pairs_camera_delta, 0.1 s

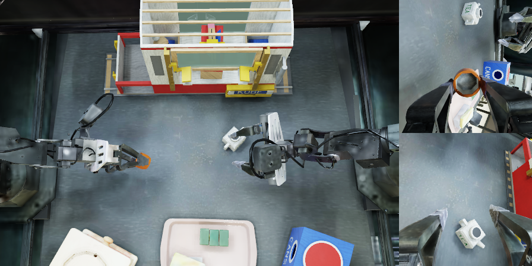R 81 38 874, -83 5 55, -15 -98 -12, 53. L -133 66 875, 86 8 51, 52 -16 -84, 34. Camera 976, 0 -26 -96

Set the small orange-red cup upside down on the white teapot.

R: position x=-3 y=+7 z=-15 rotation rx=-3.3 ry=-9.4 rz=+5.1 grip=+1 | L: position x=+33 y=-10 z=-14 rotation rx=-4.2 ry=+9.0 rz=-5.5 grip=-34
